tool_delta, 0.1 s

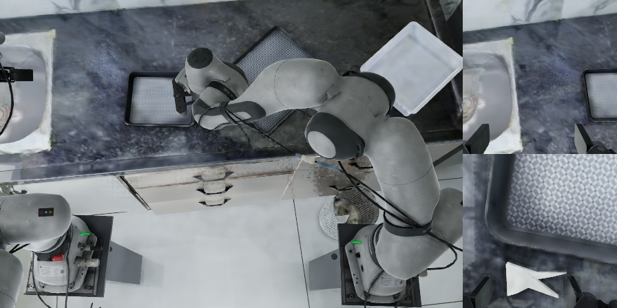R -67 1316 584, 1 100 -1, -17 1 99, 79. L -525 920 513, 3 87 49, 100 0 -5, 89. Camera 1326, 1 95 32, 100 -1 0

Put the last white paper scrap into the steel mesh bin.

R502502503499500501460 L500500500500500500501
